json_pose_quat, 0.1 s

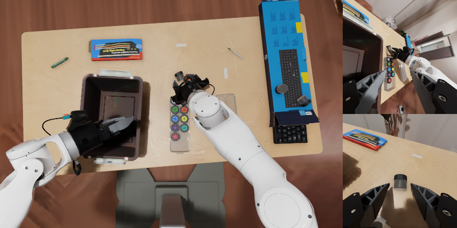R 652 -36 28, 63 30 -72, 47 -88 4, 52. L 482 146 227, 44 -75 -50, -9 -59 80, 53. Camera 444 18 875, 9 -1 -100, 0 -100 1
{"right": {"position": [0.652, -0.036, 0.028], "rotation": [0.072, -0.898, -0.233, -0.367], "gripper": 0.052}, "left": {"position": [0.482, 0.146, 0.227], "rotation": [0.448, 0.864, 0.062, 0.220], "gripper": 0.053}}

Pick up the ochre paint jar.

{"right": {"position": [0.658, -0.035, 0.016], "rotation": [0.070, -0.897, -0.234, -0.368], "gripper": 0.054}, "left": {"rotation": [0.449, 0.864, 0.062, 0.220], "gripper": 0.054}}
